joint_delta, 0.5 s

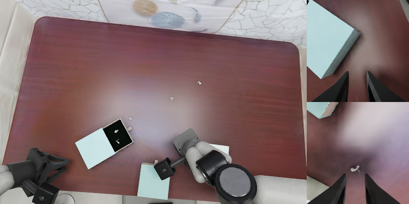R joints -54 36 -95 -113 -18 47 -49, 292 -53 38, 1 1 -100, 88 47 1, 23. L joints -7 93 -39 -104 -16 -41 -30, 266 313 54, 0 -53 -85, -86 44 -27, 23. Camera 347 67 590, 17 -5 -98, -6 -100 4

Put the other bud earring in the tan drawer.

R514497502521495488505501 L498500501500502500500501
